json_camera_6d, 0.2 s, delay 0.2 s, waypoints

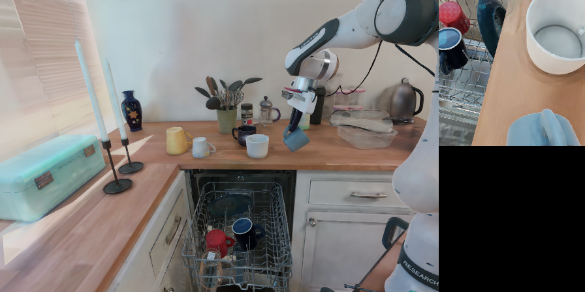R 314 -78 1019, -19 92 35, -8 -37 93, 10. Camera 473, -6 -92 -39
{"arm": {"position": [0.314, -0.078, 1.019], "rotation": [-0.978, -0.152, -0.142, -0.078, -0.365, 0.928], "gripper": 0.010}}

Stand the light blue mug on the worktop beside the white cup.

{"arm": {"position": [0.274, -0.073, 1.020], "rotation": [-0.952, 0.306, -0.006, -0.127, -0.378, 0.917], "gripper": 0.000}}
